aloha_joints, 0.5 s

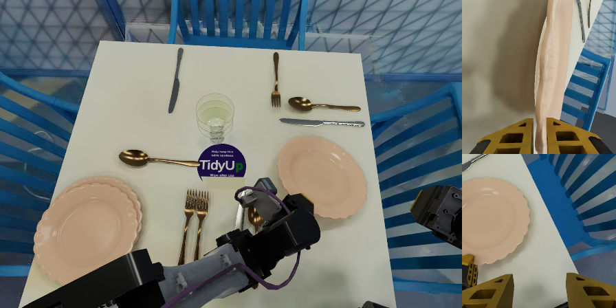R joints -17 56 70 -78 0 10, 190 -289 252, 40 -13 -91, -45 -89 -7, 35. L joints -62 101 40 24 -17 -103, 242 -126 68, 62 -54 -57, 43 -38 82, 5. Camera 93 25 698, 38 1 -92, 2 -100 0
[-1.083, 1.765, 0.697, 0.421, -0.304, -1.790, 0.05, -0.302, 0.984, 1.220, -1.370, 0.004, 0.182, 0.37]

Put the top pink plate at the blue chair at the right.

[-1.081, 1.760, 0.692, 0.461, -0.310, -1.786, 0.00, -0.302, 0.984, 1.220, -1.370, 0.004, 0.182, 0.37]
